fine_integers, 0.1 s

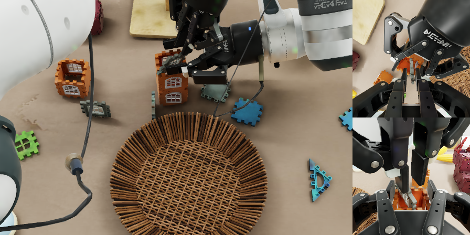R 555 35 119, -13 98 -18, 99 13 0, 54. L 557 10 154, -7 25 -97, -80 -59 -10, 18. Camera -7 2 867, 50 2 -86, 4 -100 0
55508,3509,11894,-12344,-14013,-10302,5370,55685,1003,15435,-26291,13014,2559,1831

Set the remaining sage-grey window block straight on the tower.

55502,3518,11908,-12340,-14014,-10300,5420,55641,1079,15210,-26299,13028,2559,1893
